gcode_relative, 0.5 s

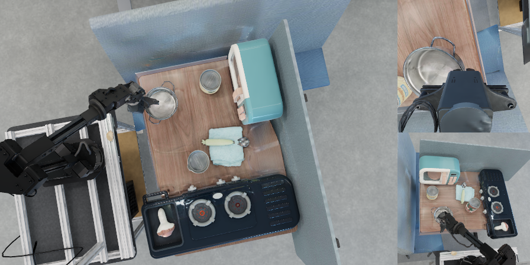R 211 132 95, 13 -3 -99, -97 21 -13, 7. Camera 344 -18 964, 1 5 -100, 99 -16 0

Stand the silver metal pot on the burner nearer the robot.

G91 G1 X13.2 Y-67.3 Z28.2 A-0.1 B0.3 C-2.5 S0.0
